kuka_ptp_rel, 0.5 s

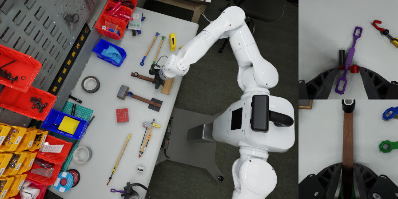R joints 16 -32 -22 -114 156 25 -67, 461 -205 21, 34 -4 -94, -11 -99 0, 20. L joints 10 -9 -8 -89 -152 51 58, 458 445 17, 27 1 -96, 45 -89 12, 40. Camera 406 179 966, 6 -26 -96, -98 -22 0

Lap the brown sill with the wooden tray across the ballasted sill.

R: PTP_REL {A1 5.00, A2 5.80, A3 2.87, A4 -2.12, A5 -1.42, A6 19.35, A7 4.91}
R: GRIP(8.1)
L: PTP_REL {A1 -0.12, A2 -0.83, A3 -0.01, A4 -1.63, A5 -1.36, A6 -2.13, A7 1.91}
L: GRIP(28.4)
